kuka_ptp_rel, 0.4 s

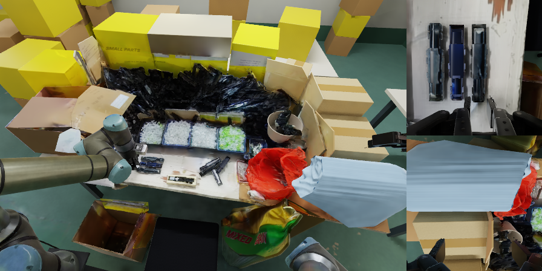R joints 44 -127 110 -95 -70 -40, 375 -533 429, 49 2 -87, 1 100 2, 88. L joints 55 -78 124 -136 -90 -124, 453 326 43, 0 1 -100, -100 0 0, 24. Camera 0 -55 864, 64 7 -77, 10 -99 0

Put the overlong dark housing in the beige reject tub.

L: PTP_REL {A1 0.00, A2 -1.25, A3 -0.67, A4 2.04, A5 -0.05, A6 -0.04}
L: GRIP(41.7)
